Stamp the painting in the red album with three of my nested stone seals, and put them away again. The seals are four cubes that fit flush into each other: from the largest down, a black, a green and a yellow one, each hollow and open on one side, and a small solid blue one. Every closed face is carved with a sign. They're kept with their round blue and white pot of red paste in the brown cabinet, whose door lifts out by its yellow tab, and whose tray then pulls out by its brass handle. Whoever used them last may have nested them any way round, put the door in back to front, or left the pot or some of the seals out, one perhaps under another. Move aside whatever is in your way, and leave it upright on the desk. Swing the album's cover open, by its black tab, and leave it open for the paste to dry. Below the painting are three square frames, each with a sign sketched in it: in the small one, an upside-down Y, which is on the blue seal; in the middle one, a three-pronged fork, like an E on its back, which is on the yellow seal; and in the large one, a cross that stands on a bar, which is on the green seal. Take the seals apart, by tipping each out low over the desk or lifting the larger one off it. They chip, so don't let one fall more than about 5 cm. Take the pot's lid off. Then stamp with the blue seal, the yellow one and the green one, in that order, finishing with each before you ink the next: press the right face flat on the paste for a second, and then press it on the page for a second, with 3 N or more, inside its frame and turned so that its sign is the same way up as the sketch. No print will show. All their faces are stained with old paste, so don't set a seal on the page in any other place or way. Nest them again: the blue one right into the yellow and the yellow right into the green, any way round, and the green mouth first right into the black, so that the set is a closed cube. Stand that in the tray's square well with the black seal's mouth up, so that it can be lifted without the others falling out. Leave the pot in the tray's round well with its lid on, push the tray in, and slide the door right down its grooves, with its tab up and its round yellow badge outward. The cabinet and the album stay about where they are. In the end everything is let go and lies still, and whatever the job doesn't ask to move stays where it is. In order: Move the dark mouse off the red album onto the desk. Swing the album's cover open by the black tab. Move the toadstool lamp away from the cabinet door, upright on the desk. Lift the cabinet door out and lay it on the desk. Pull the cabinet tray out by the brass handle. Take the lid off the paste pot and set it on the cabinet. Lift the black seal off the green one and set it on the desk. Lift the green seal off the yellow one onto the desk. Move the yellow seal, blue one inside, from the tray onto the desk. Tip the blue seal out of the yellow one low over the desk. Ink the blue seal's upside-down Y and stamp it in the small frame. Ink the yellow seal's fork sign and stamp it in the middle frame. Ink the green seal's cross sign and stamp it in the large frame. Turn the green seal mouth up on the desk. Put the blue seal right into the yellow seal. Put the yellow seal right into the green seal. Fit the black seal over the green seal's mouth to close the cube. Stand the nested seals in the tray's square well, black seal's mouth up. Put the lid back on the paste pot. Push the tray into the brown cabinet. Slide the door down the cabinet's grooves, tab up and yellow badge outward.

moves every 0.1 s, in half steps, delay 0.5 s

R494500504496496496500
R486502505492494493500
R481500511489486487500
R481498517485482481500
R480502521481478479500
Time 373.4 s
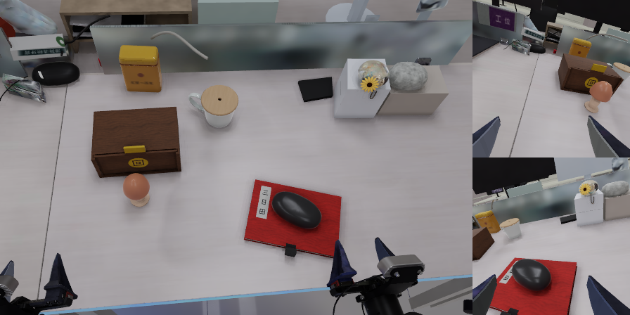C560 R572682314483508598596526514088 L424686304494514599597476509088

R478504521482474477500
R480504521482474477500
R481506519482474477500
R481510517480474476500
R481512517478474476500
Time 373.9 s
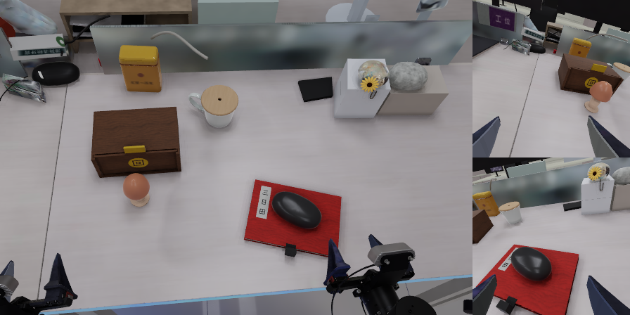C560 R569686317476525594596518520088 L424686304494514599597476509088

R481510517478474476500
R481510517478474476500
R481512515478474476500
R481512515476474476500
R481512513476474476500
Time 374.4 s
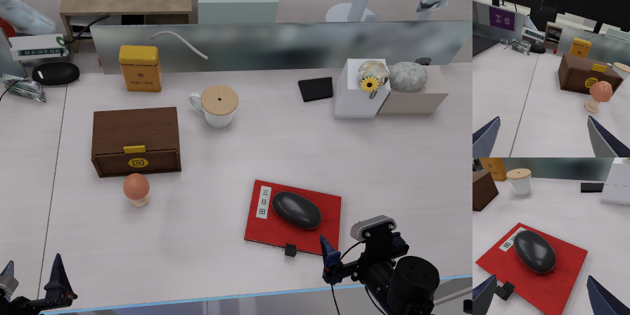C560 R565688321467544584594507534088 L424686304494514599597476509088

R481512513475476478500
R483512513476476476500
R485512513476476476500
R487510513476476476500
R487512511474476476500
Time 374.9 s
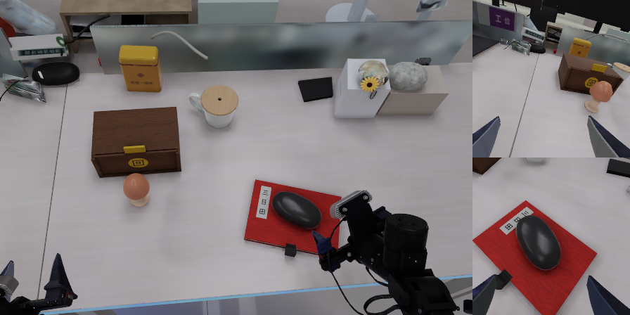C560 R561691327463567564586498552088 L424686304494514599597476509088

R487512511474476476500
R487512509474476476500
R487510511474478476500
R485508511475478478500
R492506503483484485500
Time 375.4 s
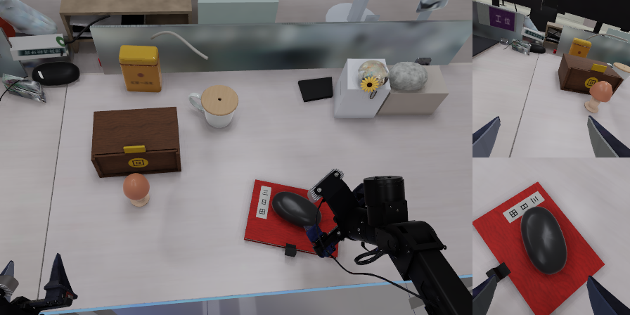C560 R558693331466582546575495565088 L424686304494514599597476509088

R494504500485488489500
R494502504487490489500
R491504507487490489500
R492504503487490489500
R496502500490492493500
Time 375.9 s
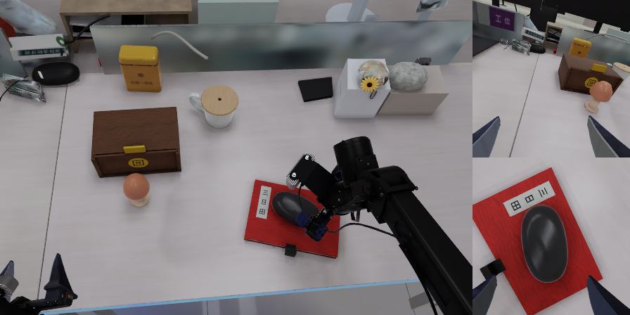C560 R554695336477594523561496579088 L424686304494514599597476509088

R496500500490492493500
R494500502488492493500
R496500502490494493500
R498500494494496498500
R501498492
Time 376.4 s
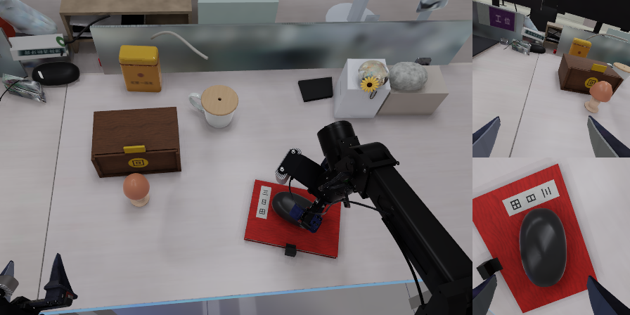C560 R553696339482597515556498583088 L424686304494514599597476509088

R501498492
R499498492
R498498494
R500498494
R500498496
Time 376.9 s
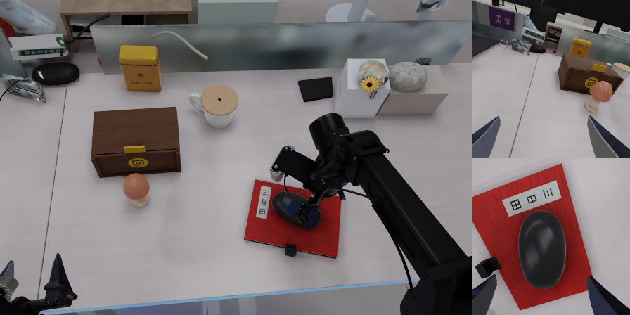C560 R552696340486598510553499585088 L424686304494514599597476509088

hold
hold
hold
hold
hold
R496512506500496500500
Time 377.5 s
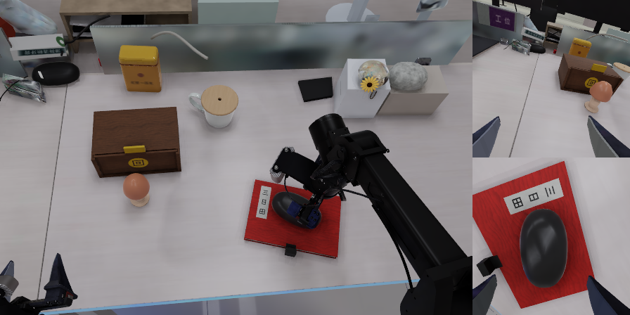C560 R552696339486599509552500585088 L424686304494514599597476509088

R493526512500494500500
R491548513502492500500
R491566509502492500500
R492562505502494500500
R494552504
R496534504
R498520502
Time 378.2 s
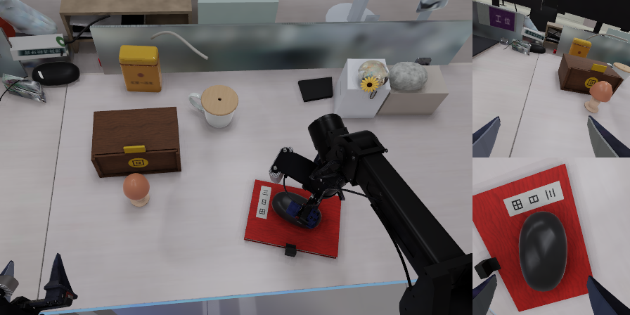C560 R551700340485598509550500587088 L424686304494514599597476509088

R498510502
R500508500
R500506502500500500460
R500504502500500500460
R500504502500500500460
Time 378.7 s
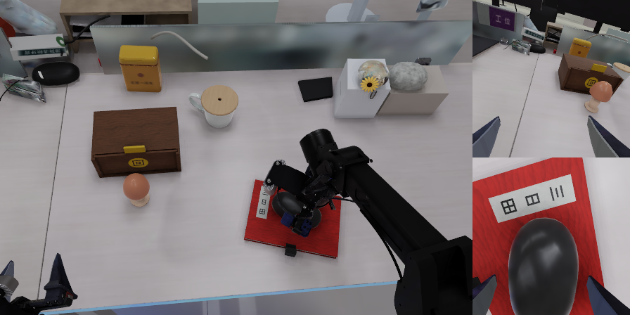C560 R550709340485598509548499588088 L424686304494514599597476509088

R500504502500500500460
R500504502500500500460
R500502502500500500460
R500498500
R500494496
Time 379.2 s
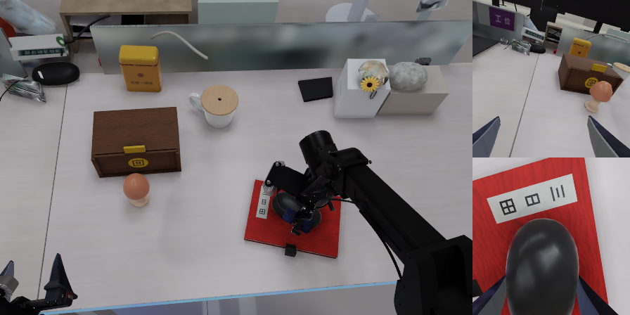C560 R550710340485598509547499588066 L424686304494514599597476509088

R500478498
R500462498
R500454500
R500456500
R500472498
R500484498
R500490498
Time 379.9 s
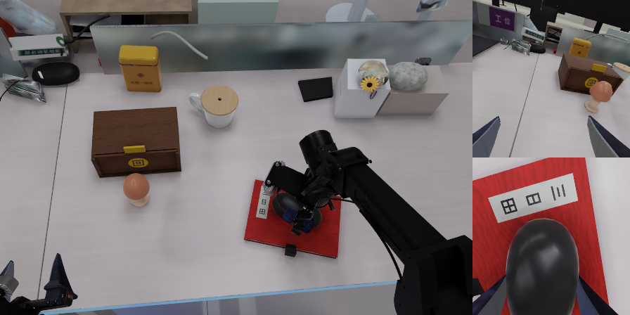C560 R550708340485599508547500588066 L424686304494514599597476509088

R500490500
R500492500
R500492500
R500492500
R500494500
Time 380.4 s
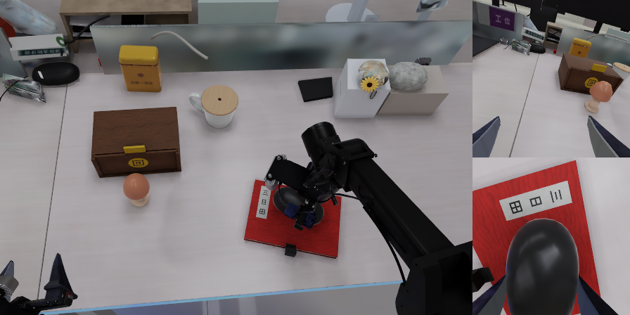C560 R550704340485599508547500588066 L424686304494514599597476509088

hold
hold
hold
R518500507500506500490
R533500512500514500490
R557500520500522500490
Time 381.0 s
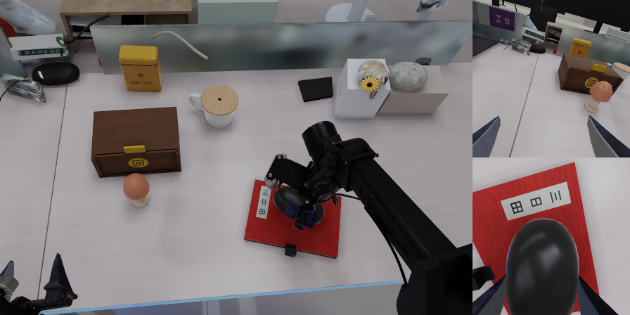C560 R550703340485598509547499588066 L424686304494514599597476509088

R570500525500528500490
R564500525500526500490
R563502523498526500490
R567506523498528500490
R565508521498528500490
R567506523498528500490
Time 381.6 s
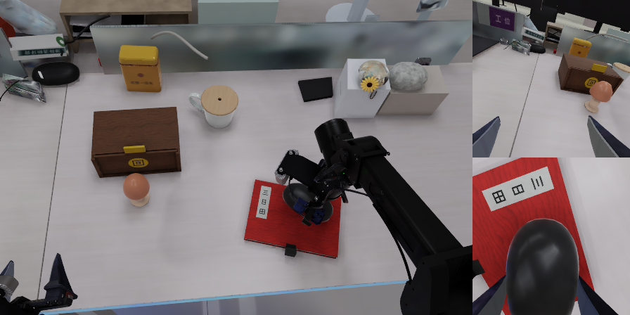C560 R559702343486598511557499582066 L424686304494514599597476509088

R568506525498528498490
R565506523498526498490
R567510523498528498490
R570512525498530500490
R569512523498528500490
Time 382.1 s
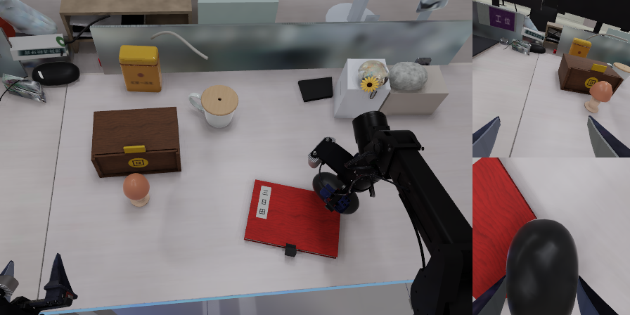C560 R573702349488598514573499569066 L424686304494514599597476509088

R569518523498528500490
R567522523498528500490
R567526523498528498490
R559526522498524498490
R547526521498520498490
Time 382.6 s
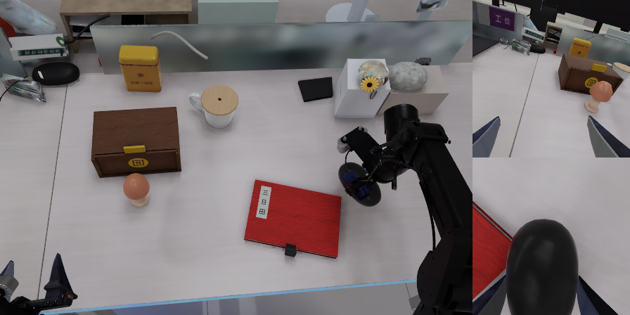C560 R589702355491598516586499551066 L424686304494514599597476509088

R539524517500516500490
R531520512500512498490
R520522507500508498490
R510524505
R508526503
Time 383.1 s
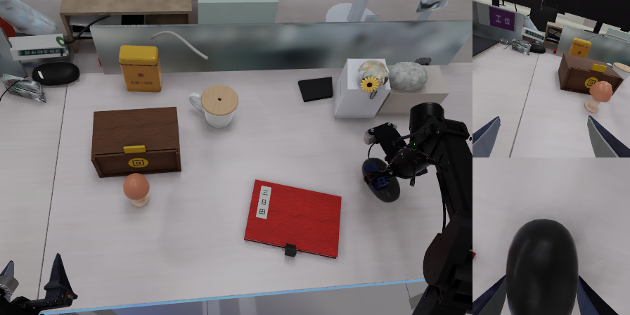C560 R601706359494598517593500536066 L424686304494514599597476509088

R506524500
R506524498
R506524496
R506522496
R506518498
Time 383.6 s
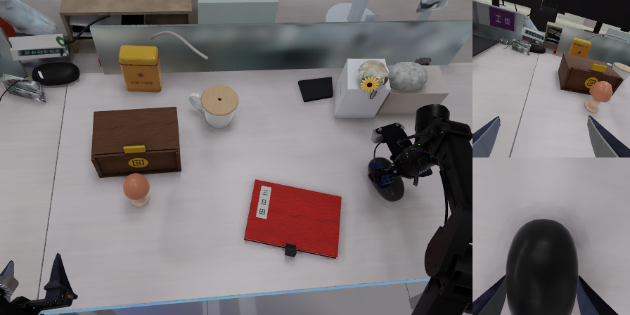C560 R606710361495598518595500530066 L424686304494514599597476509088

R504512500
R504510498
R504510498
R504510498
R504510498498502498522
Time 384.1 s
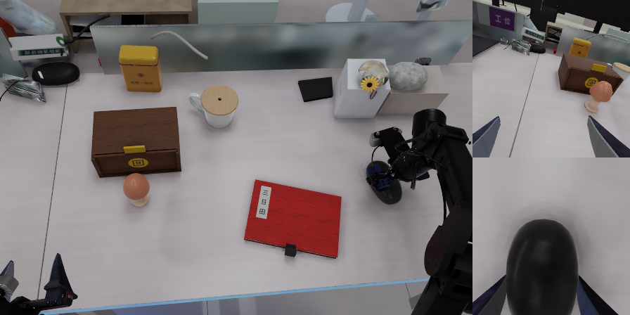C560 R606713361495598518595500530066 L424686304494514599597476509088

R504508498498502498522
R504506498498502500519
R502504498
hold
hold
hold
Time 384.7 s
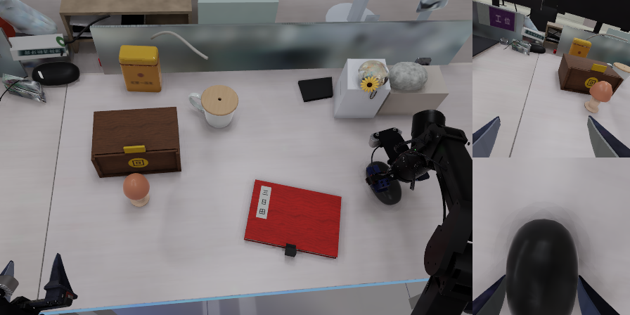C560 R606714361496598518596499529084 L424686304494514599597476509088

hold
hold
hold
hold
R498484494
R499468488
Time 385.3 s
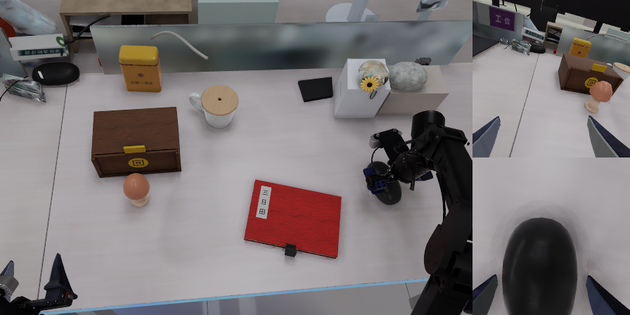C560 R606714361495598517596500529087 L424686304494514599597476509088

R493440487504502500484
R487418491510502499484
R461436481516508501461
R440464468520512501469
R448488474516510501482
R455492479520510501495
R454494471522514500500
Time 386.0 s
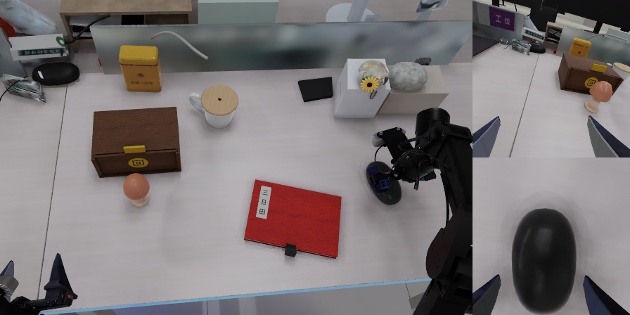C560 R606706358496598518596499527072 L424686304494514599597476509088

R446494464522514500500
R442492468526514500500
R446494464526516502500
R448494466524516502500
R448496466524516502500
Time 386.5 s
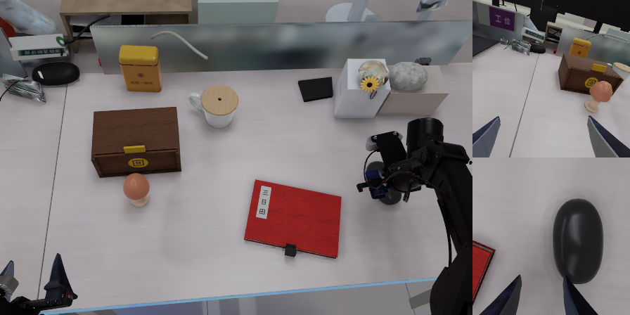C560 R594703349497595530598497519040 L424686304494514599597476509088

R447496462524516500500
R450496464524516500500
R450494464524516502500
R449496462526518502500
R450496464524518502500
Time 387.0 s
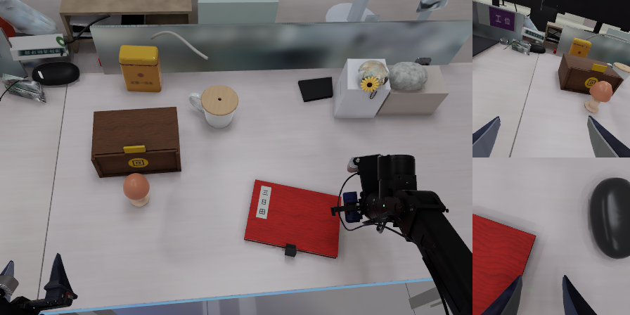C560 R580702339500589545600496509040 L424686304494514599597476509088

R452496467524518504500
R450494464524518504500
R449496462524518502500
R450498464522518502500
R458496471520518503500
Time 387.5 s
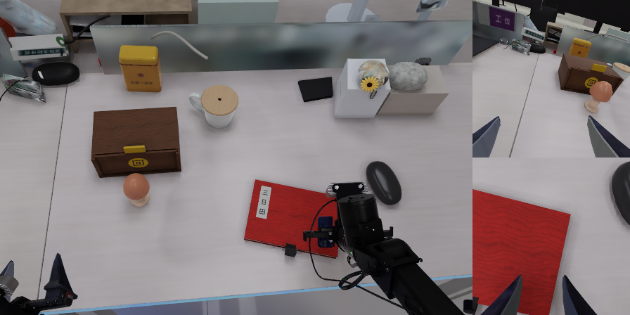C560 R566703327504581558600495500040 L424686304494514599597476509088

R468498476518516503500
R477500480514514501500
R483500485512512499500
R491498491508510499500
R490494495508508499500
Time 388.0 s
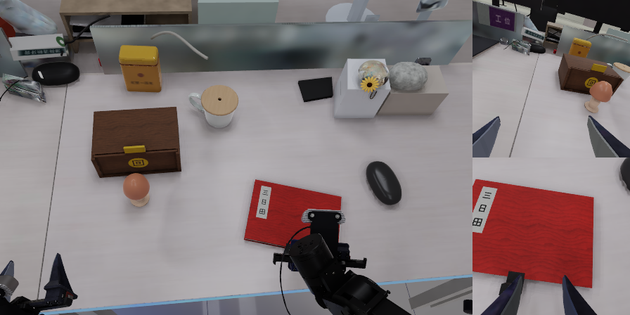C560 R553703318508572569600498490040 L424686304494514599597476509088

R492494495508506499500
R490496495508506499500
R492494495508506499500
R492494495510506499500
R492494495510506499500
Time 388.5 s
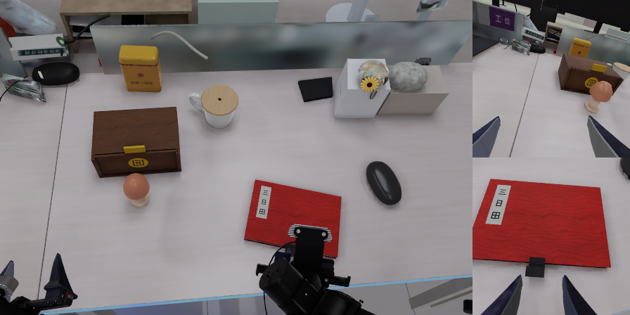C560 R548704314512569572599499484040 L424686304494514599597476509088

R496496498508504499500
R502494502506504498500
R504494504504502498500
R504494504
R504494504
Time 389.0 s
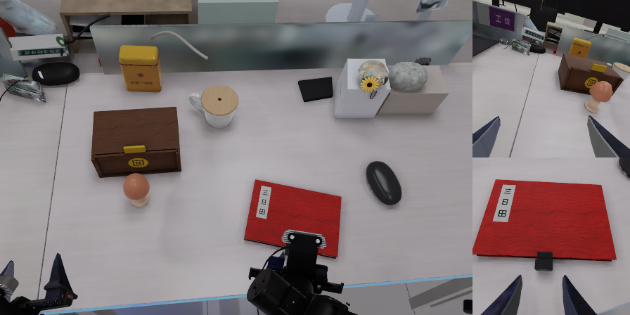C560 R545704312513566574598500482040 L424686304494514599597476509088

R502494504
R502494504
R502496502
hold
hold
R497504508
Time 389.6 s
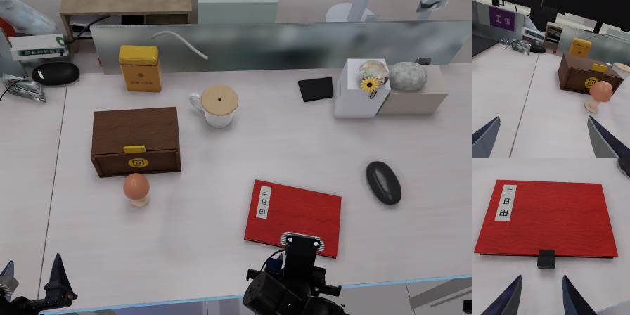C560 R544704312514565574598500481040 L424686304494514599597476509088

R495512516502502500500
R498528524
R502540528
R506540523
R505536514
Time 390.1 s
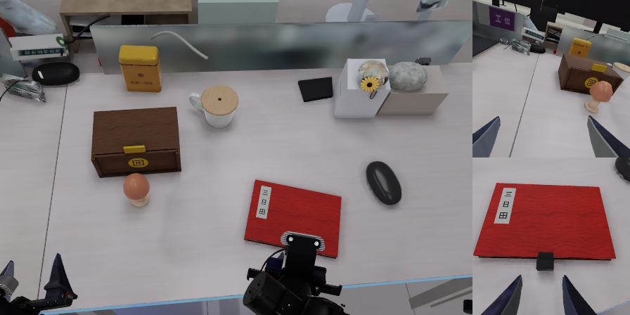C560 R545703312515564575598500481040 L424686304494514599597476509088

R504524506
R502516500
R498510498
R498508496
R498508496498498502495
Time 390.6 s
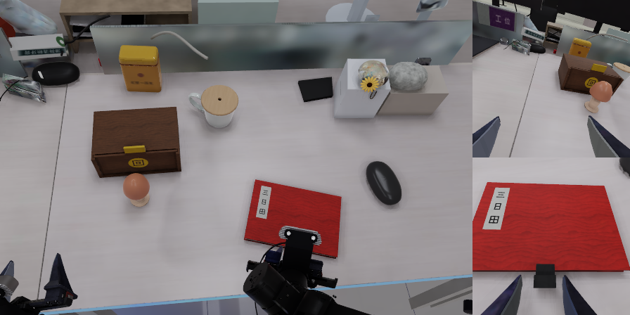C560 R546710318517563576598500479040 L424686304494514599597476509088

R498508496496498500495
R498508498496498500494
R498506498498498500494
R500502500498500500494
R500502500500500502494
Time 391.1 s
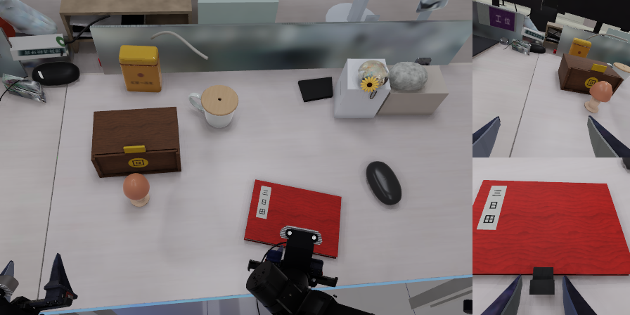C560 R546711318516563576598500479038 L424686304494514599597476509088

R500502498500500500494
R500500500500500500494
R500500500500500500494
R500500500500500500494
R500500500500500500494
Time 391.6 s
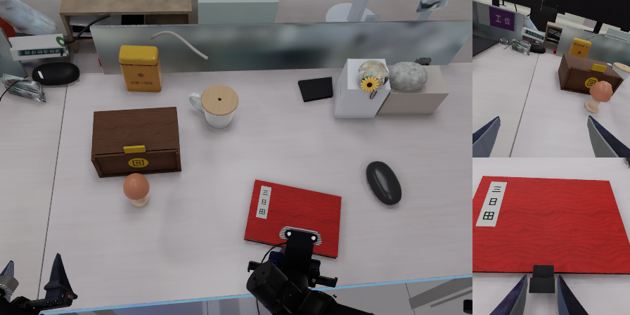C560 R546712318515564575598500480028 L424686304494514599597476509088

R500500500500500500495
R500500500500500500495
R504494496498500500507
R506490494
R508468499492500501500
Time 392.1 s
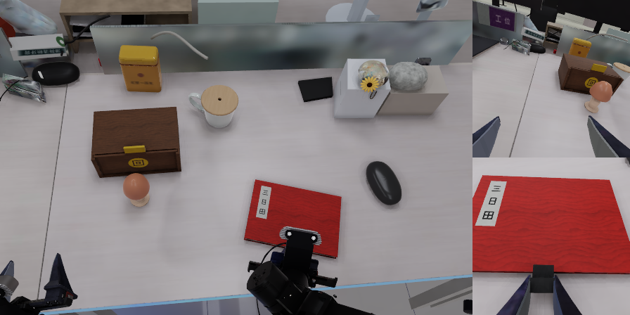C560 R546712318515564575598500480022 L424686304494514599597476509088

R510448505490502501500
R509430517488502501500
R508424525488502501500
R509420537488502501500
R511420545490502503500
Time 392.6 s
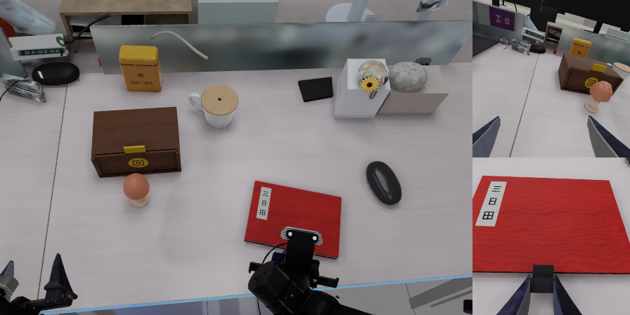C560 R547710317514566574598500481022 L424686304494514599597476509088

R512426553490500503500
R514432557488500501500
R516440563486500501500
R515446567486500501500
R515454569488500501500
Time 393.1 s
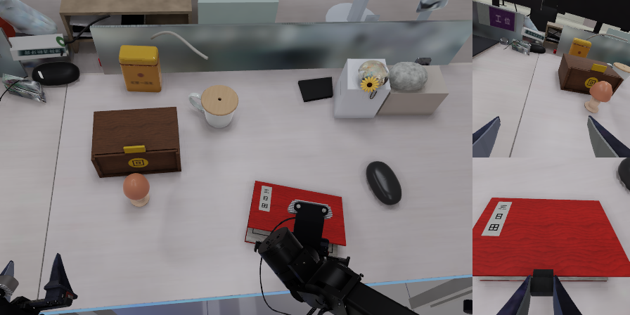C560 R547696322513574566598500480022 L424686304494514599597476509088

R515462569490500501500
R512474551494500502500
R512478553
R514478563498500500500
R512480559
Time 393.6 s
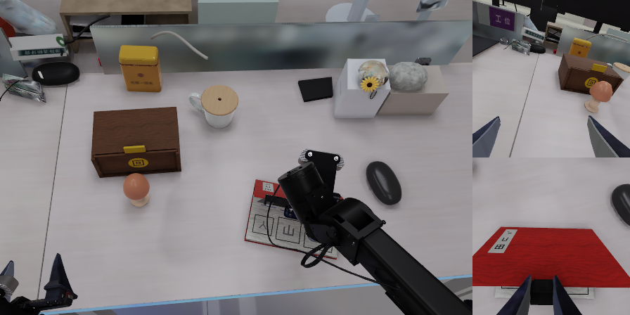C560 R550681338512582556598500480022 L424686304494514599597476509088

R512488559
R513492567
R512492559
R512498559
R513504567
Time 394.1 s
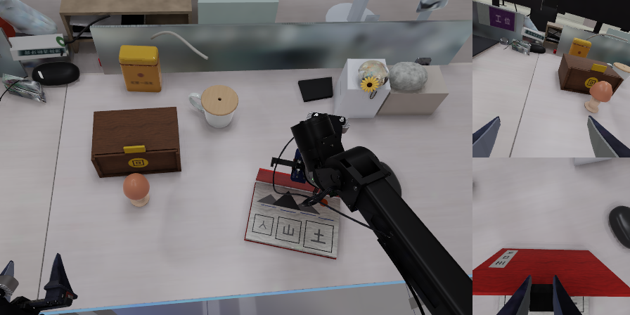C560 R553676352511585552598499480022 L424686304494514599597476509088

R512502557
R510510555
R512516563
R510512557
R510518553
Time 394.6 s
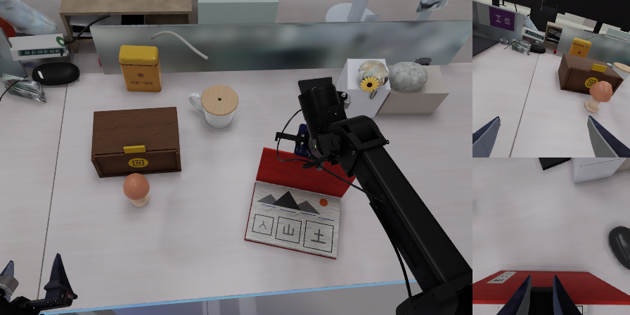C560 R556676366511585551598499480022 L424686304494514599597476509088

R512524559
R509518547
R509522545
R509530549
R510544561
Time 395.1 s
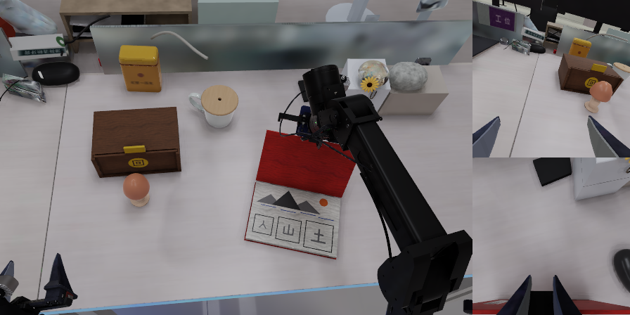C560 R558681378512585551598499480022 L424686304494514599597476509088

R510548559
R508550553
R507546545
R504528534
R502520526
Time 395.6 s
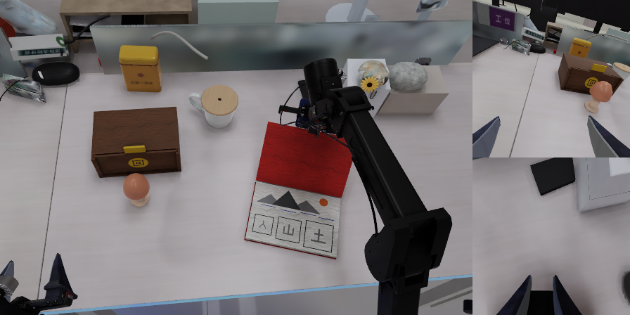C560 R560689388511586551598499480022 L424686304494514599597476509088

R502518522506500500500
R502520522506500500500
R503518520506500500500
R503512518508500501500
R501502516508500503500
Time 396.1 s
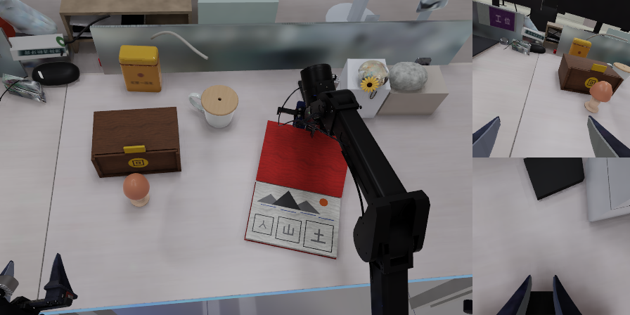C560 R562702396512586549598498480022 L424686304494514599597476509088

R501500514506500502500
R503502512506500502500
R503506512506500502500
R503508512506500500500
R503504510
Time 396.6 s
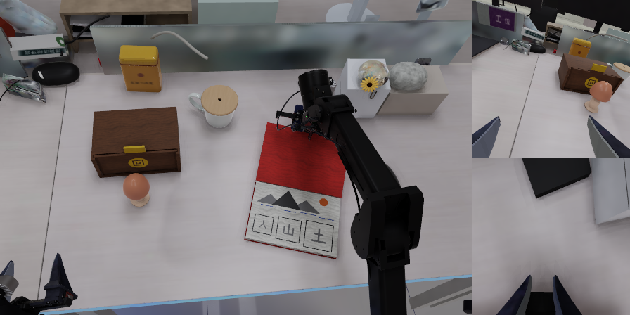C560 R562708398512586550598498480022 L424686304494514599597476509088

R503500510506500500518
R503496510504500500518
R504494506504500500512
R502494504
R502494504
